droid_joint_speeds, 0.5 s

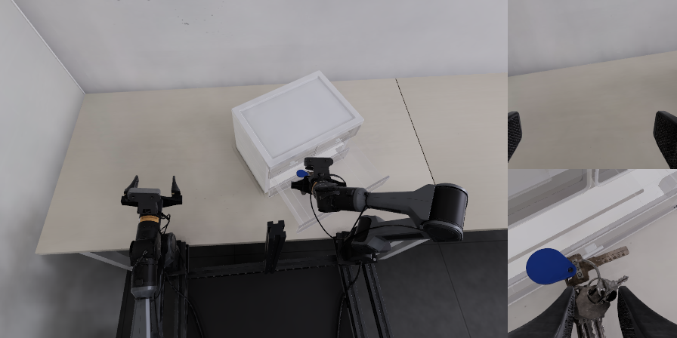R joints 70 69 -25 -49 47 101, 196 -185 110, 58 -7 -81, -9 -100 3, 32. L joints 0 1 0 2 16 8, 184 308 198, 98 6 -21, 3 -98 -18, 99. Camera -189 18 968, 46 -1 -89, -5 -100 -2

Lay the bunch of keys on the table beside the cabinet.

[0.14, -0.32, -0.12, 0.21, 0.33, -0.22, 1.00, 0.00, 0.00, 0.00, 0.00, 0.00, 0.00, 0.00]
